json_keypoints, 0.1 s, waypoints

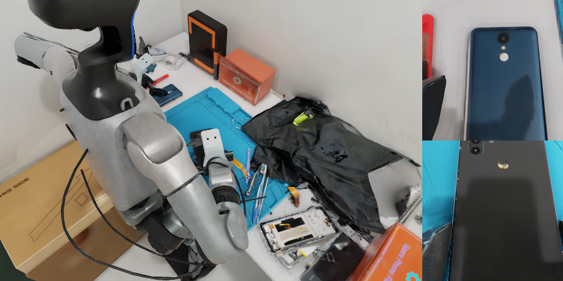R 181 -62 12, 35 67 -65, 89 -46 0, 76. L 217 237 53, 75 -2 -66, -2 -100 0, 82. Camera -104 -393 661, 40 45 -80, 75 -66 0
{"right": {"points": [138.8, -143.1, 90.1, 138.6, -39.9, 12.4, 223.2, -84.2, 12.2]}, "left": {"points": [126.9, 239.4, 132.4, 216.0, 186.4, 53.3, 218.1, 288.2, 53.0]}}

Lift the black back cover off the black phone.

{"right": {"points": [138.3, -143.9, 90.6, 139.6, -42.6, 12.5, 218.7, -82.8, 12.0]}, "left": {"points": [126.4, 239.3, 131.7, 215.8, 186.8, 52.5, 217.4, 289.0, 52.6]}}
